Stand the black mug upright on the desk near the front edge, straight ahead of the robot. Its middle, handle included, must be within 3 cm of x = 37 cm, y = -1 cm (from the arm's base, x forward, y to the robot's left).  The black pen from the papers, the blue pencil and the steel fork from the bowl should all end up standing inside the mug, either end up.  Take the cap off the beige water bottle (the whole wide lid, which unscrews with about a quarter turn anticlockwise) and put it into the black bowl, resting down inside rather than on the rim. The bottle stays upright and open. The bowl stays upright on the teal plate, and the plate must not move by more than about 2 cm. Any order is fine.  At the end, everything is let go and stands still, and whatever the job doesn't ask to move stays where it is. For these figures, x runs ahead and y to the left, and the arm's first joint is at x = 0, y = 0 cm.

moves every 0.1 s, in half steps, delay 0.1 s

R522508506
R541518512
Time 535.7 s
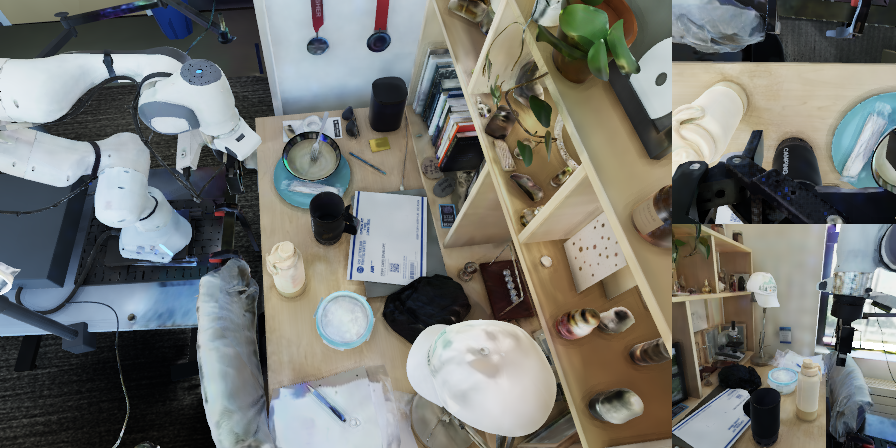C563 R442732397502600498489502599090e322662392

R566528519
R581534525501502502500
R591536530501504504486
R596534533501504504486
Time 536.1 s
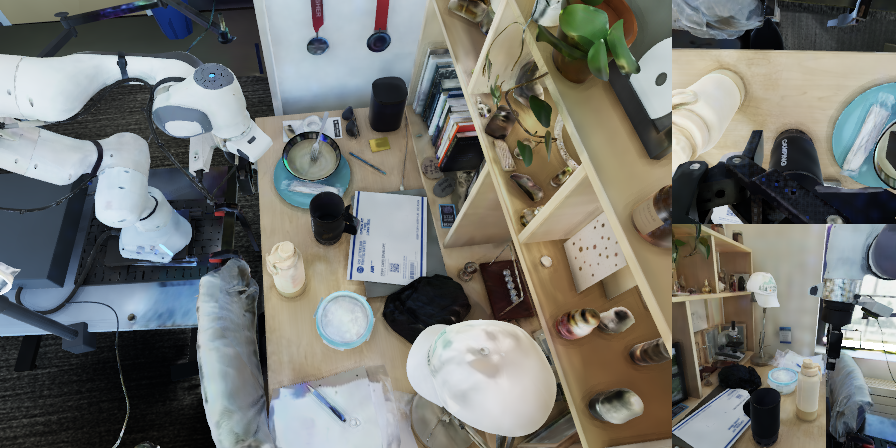C563 R450736398503600498489502599088e328658392

R599532537502504503470
R597532538502506503480
R597532538502506503469
R597532538502506503477
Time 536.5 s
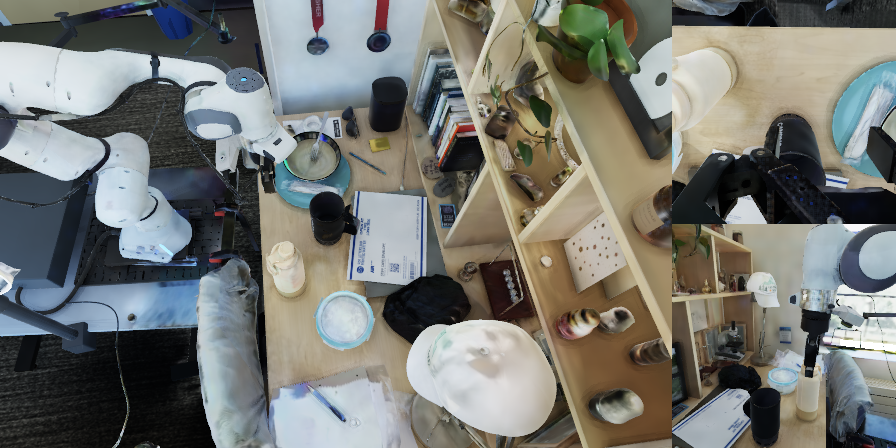C563 R462742402502600498489502599063e343651393

R596534539502506503487
R596536539502506503500
R596538539
R596540539
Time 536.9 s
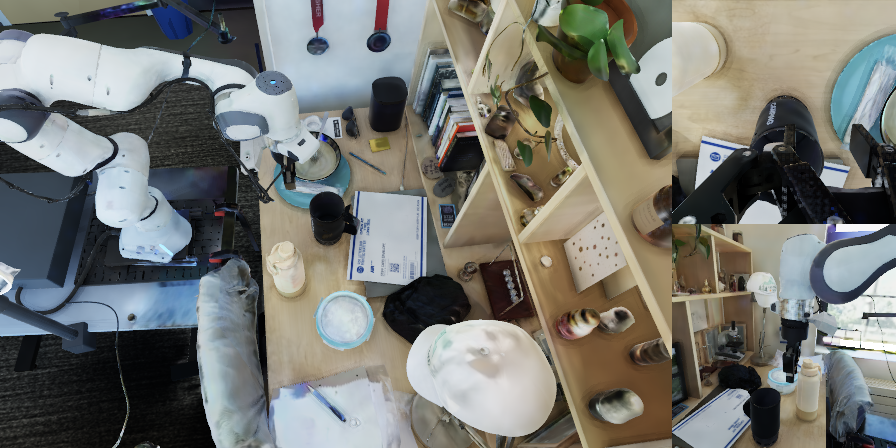C563 R474747406501600499490501600045e358647394

R593544538
R589546536504506502500
R569534529504506502500
R559534526
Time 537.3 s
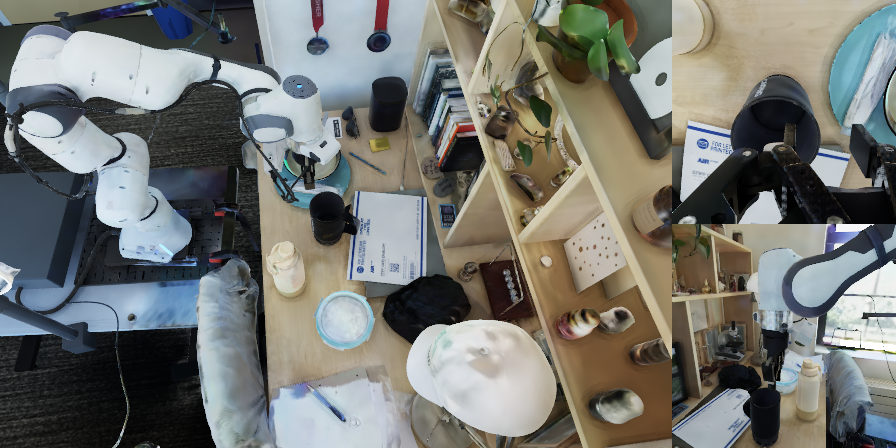C563 R485754410500600499491501600045e373646396

R551530522
R545526521
R538522522
R531520519
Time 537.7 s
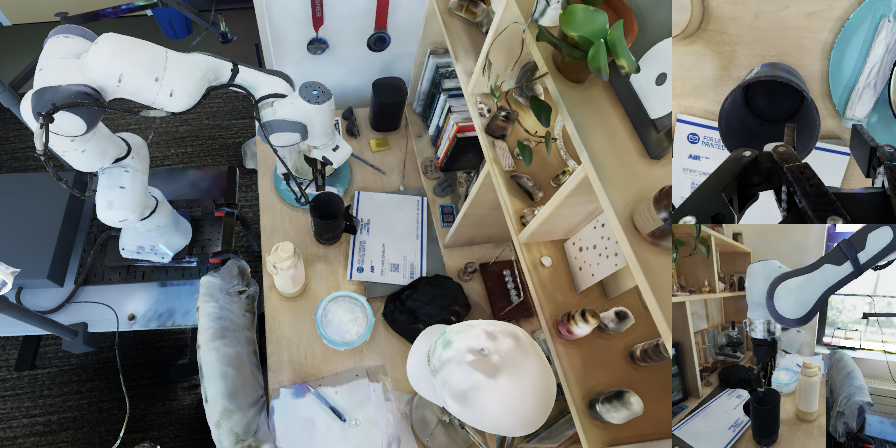C563 R491760411500600499492501600045e382647397

R527518517
R523516515
R521514515
R518510514
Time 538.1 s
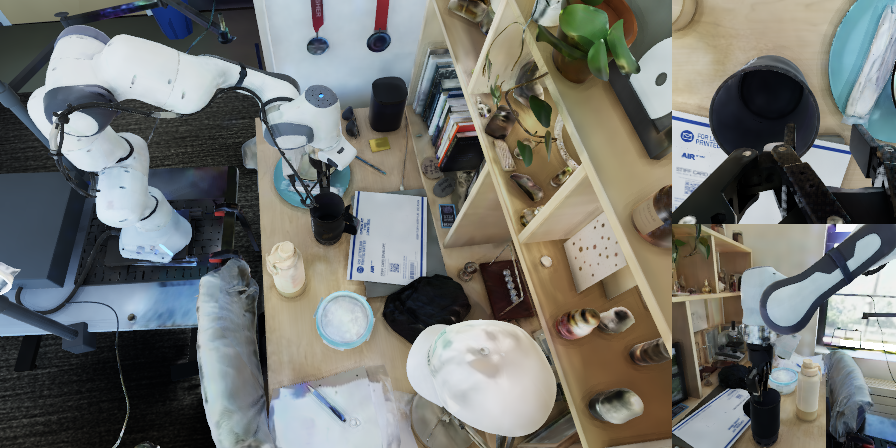C563 R494763412499600499492501600045e386647398

R517510513
R514510512
R513506511
R511502512
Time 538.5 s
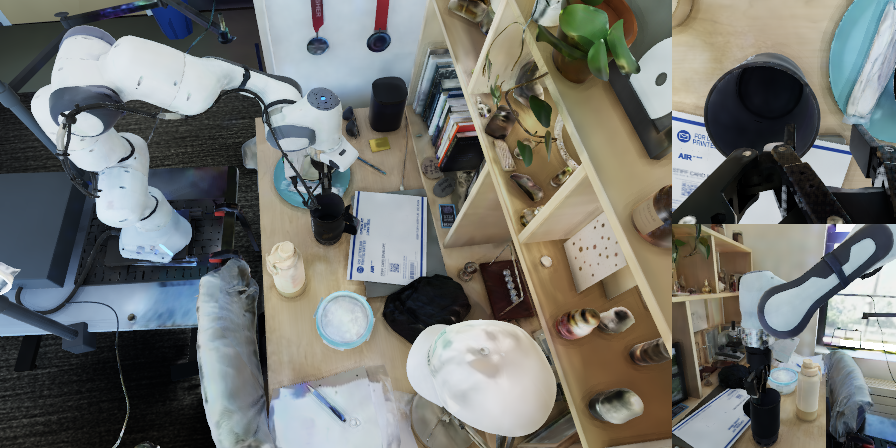C563 R494765413499600500492500600045e388648398

R510500510
R510496510
R510496510
R510496510
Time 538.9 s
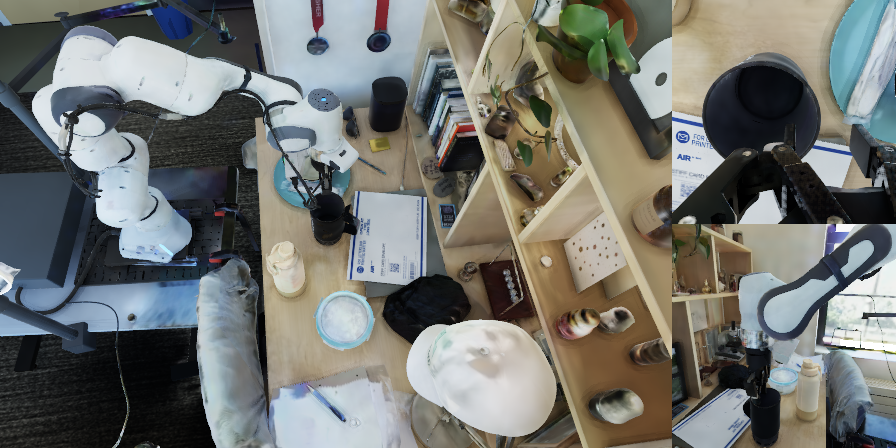C563 R495766413499600500492500600045e388648398

R509496508
R506498508
R502500503
hold
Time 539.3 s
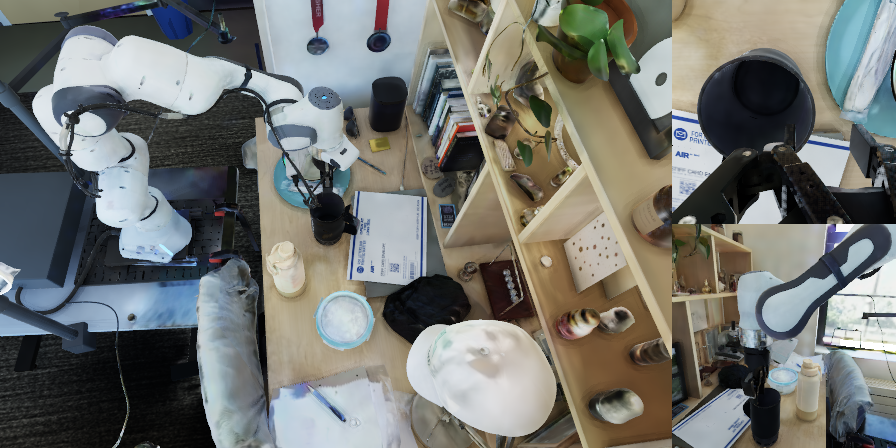C563 R496765414500600500493500600045e389648398

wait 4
R499518496
R497538492
R494558492
R493572490
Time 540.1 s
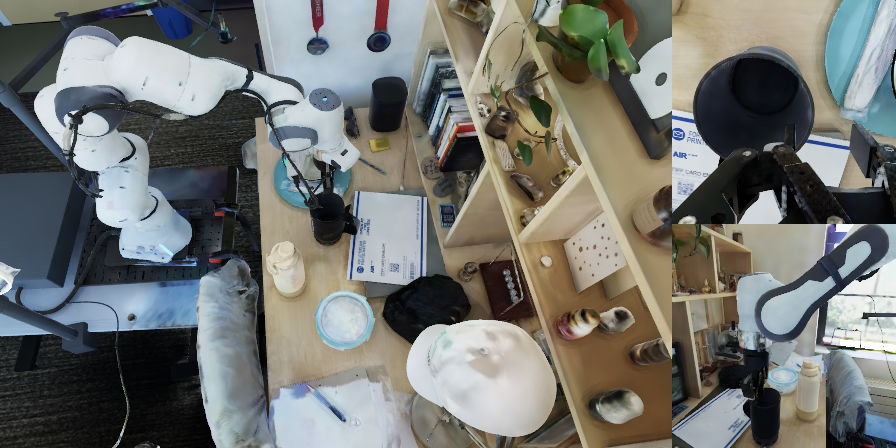C563 R496768414500600500493500600045e390648398

R491570492
R493564490
R493546490
R494532492
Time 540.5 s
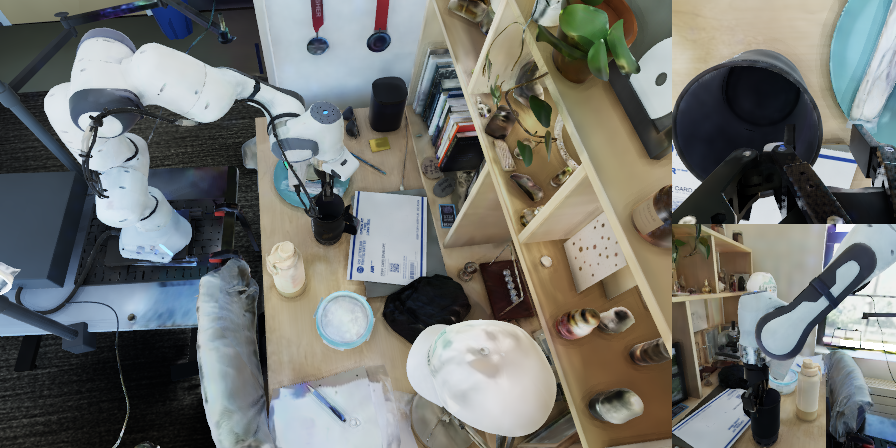C563 R496778414500600501494499600045e395650399

R494518492
R494512492
R491508492
R491506492
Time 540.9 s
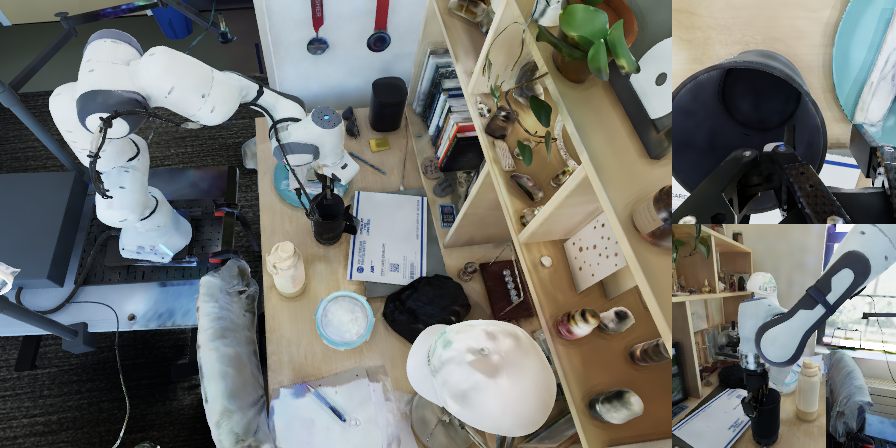C563 R496781414500600501494499600045e397651399

R491504492
R491504492
R491504492
R491504492
R494500492500500500460
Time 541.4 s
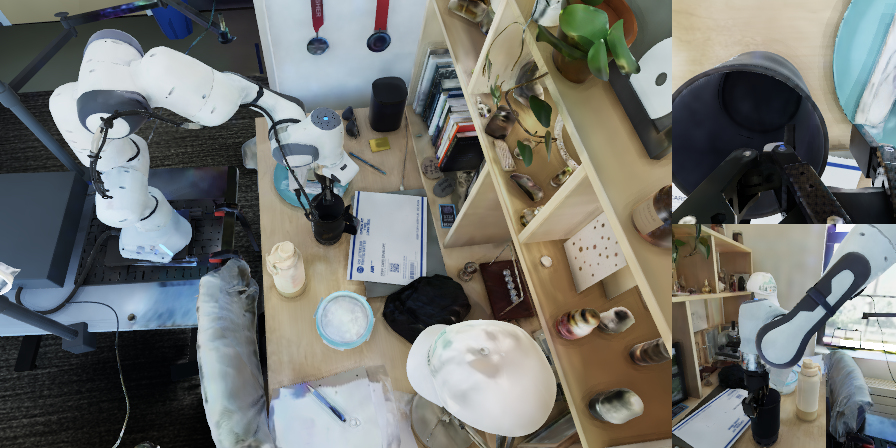C563 R496782414500600501494499600045e397651399

R495498494499500498460
R499496496499500498460
R498494497499498498468
R498494497498498501477
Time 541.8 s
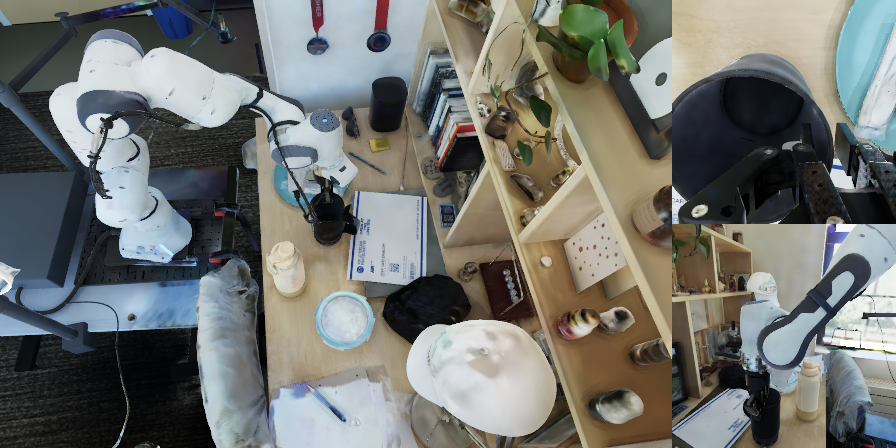C563 R495782413500600501494499600018e397651399

R498494497498498501487
R497496500498498501492
R496496501498498501492
R497498502500500500492
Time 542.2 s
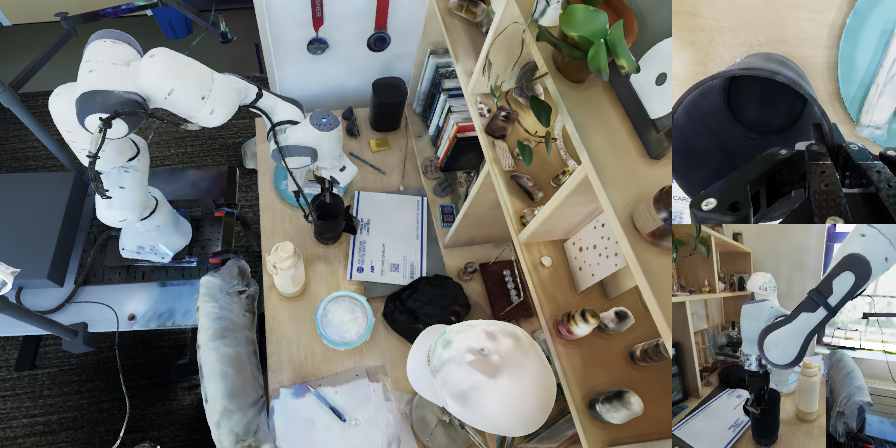C563 R496782413500600500494500600008e397651399

R497498502
R497498502
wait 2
R500488503
R500476503
R500460500
R501446502
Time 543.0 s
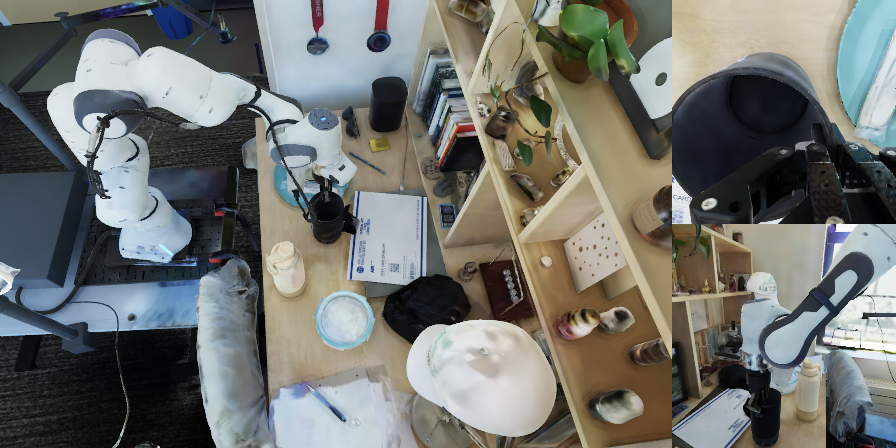C563 R495781413500600500493500600008e396650399

R503440500
R506442501
R507458502
R507474502
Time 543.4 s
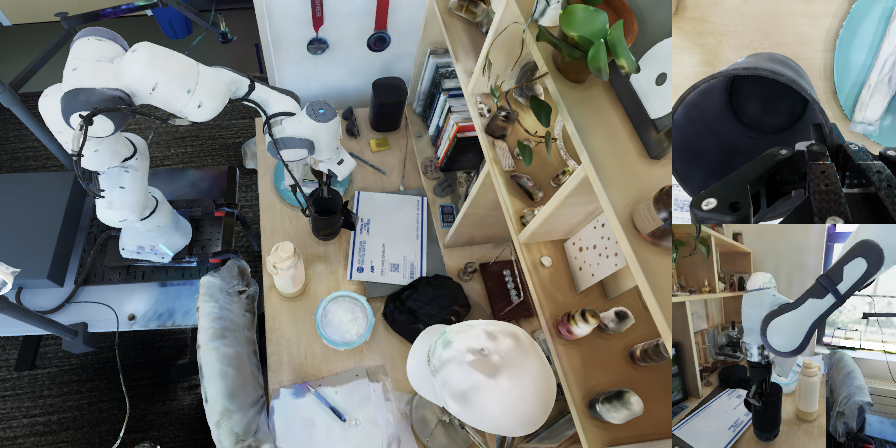C563 R494774413501600500493500600008e392649398

R510488503
R510494503
R510494503
R510494503
R510496503
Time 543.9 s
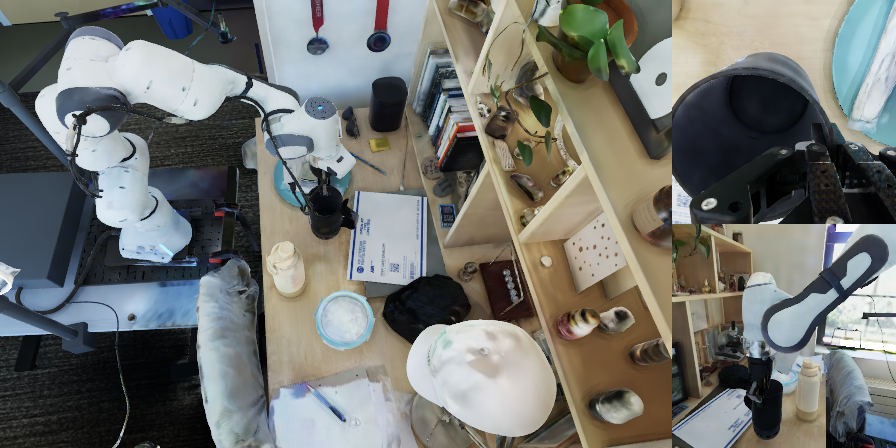C563 R494772413501600500493500600008e390648398

R510496503
R507500502
R506502501
R504506502
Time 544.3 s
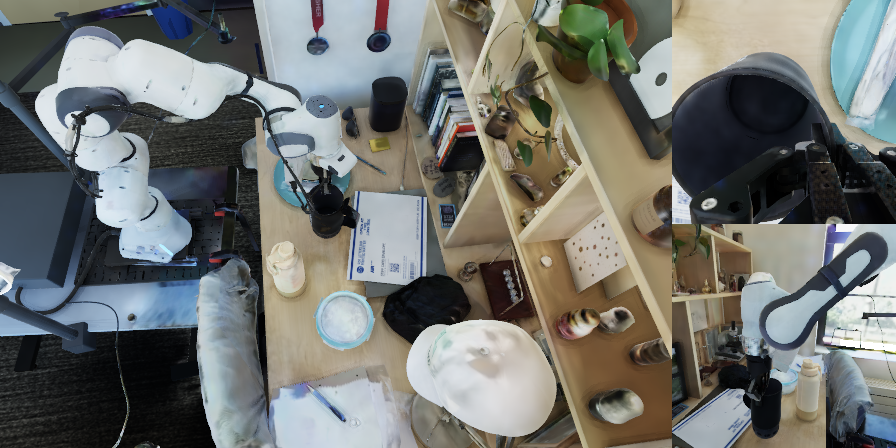C563 R495771413501600500494500600008e390648398

R503506500
R503506500
hold
hold
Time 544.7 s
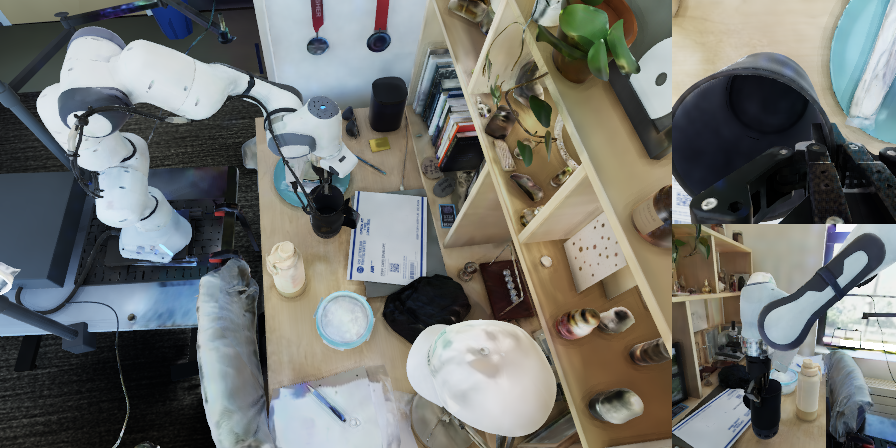C563 R495771413500600500494500600008e391649398

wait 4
R474496502
R449492505
R420488506
R399482507
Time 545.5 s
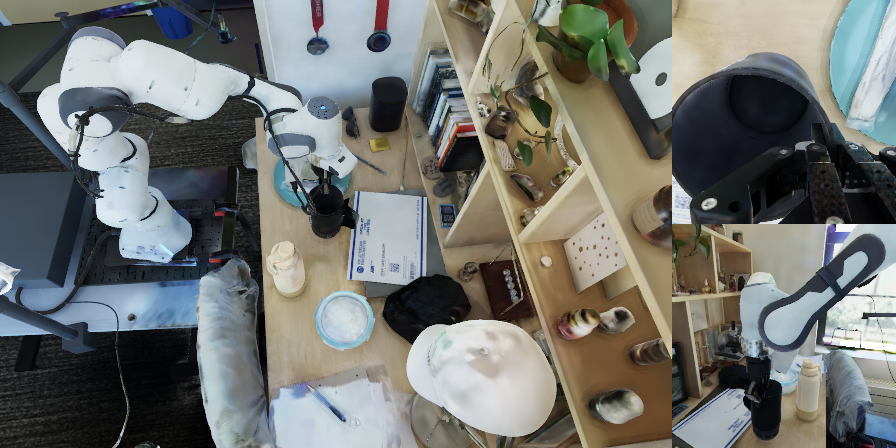C563 R494772413499600500494499600008e390648398

R385478505
R379478504
R375488502
R376498500
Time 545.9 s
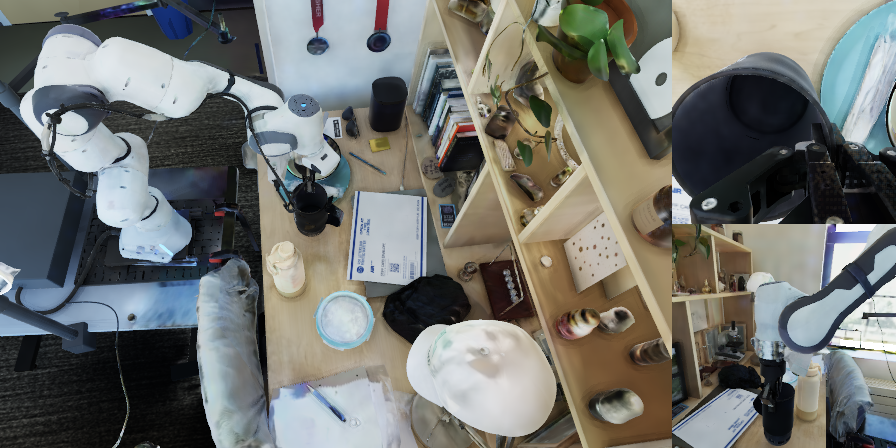C563 R481771415499600501493499600008e379647397

R384512498
R400522499
R422522498498502494493
R441526501498502494493
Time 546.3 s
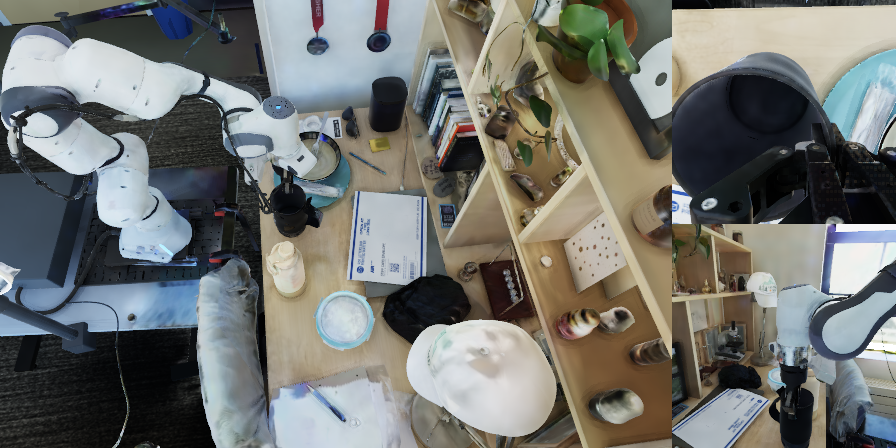C563 R466773415497600501492499600008e368646396

R457528502498504494493
R468526501500504493493
R478524501500504493493
R484522502500504493493
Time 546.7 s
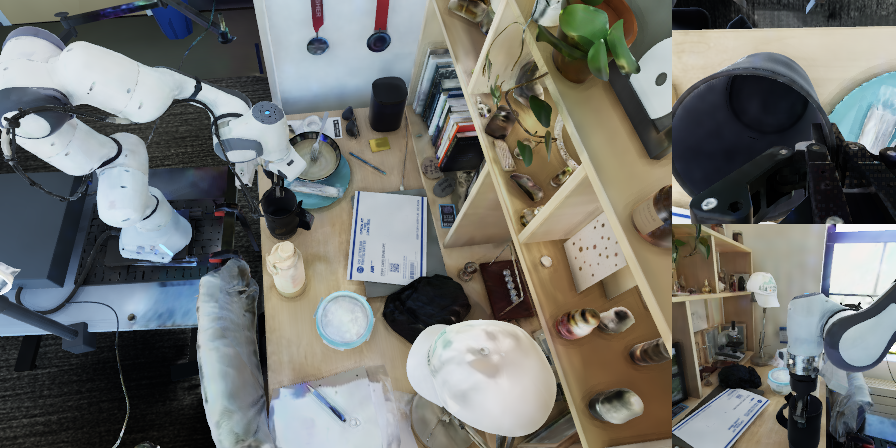C563 R460777414497600501492499600008e364646395

R490516503498502494493
R492516503498502494493
R495518504498502494493
R495522504498502494493
